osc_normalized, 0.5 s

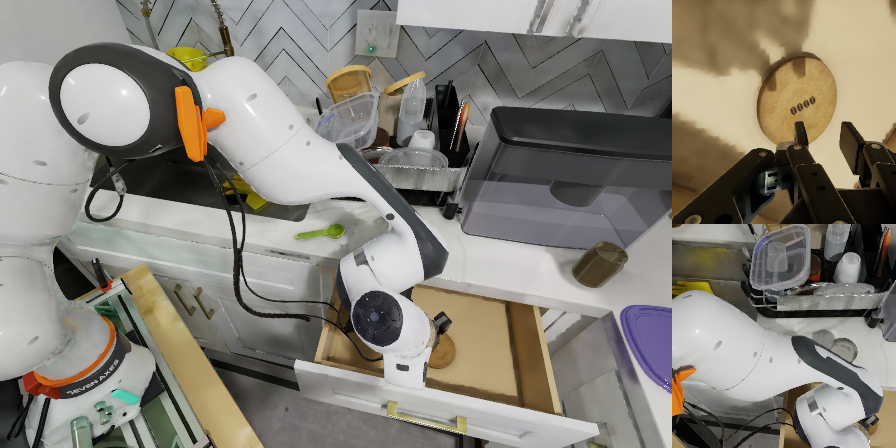R 521 -387 93, 50 -8 -86, 84 -19 51, 30. Camera 176 -466 782, 46 50 -73, 74 -67 0

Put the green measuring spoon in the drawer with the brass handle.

[-0.001, 0.001, 0.000, -0.007, 0.000, 0.008, 0.17]
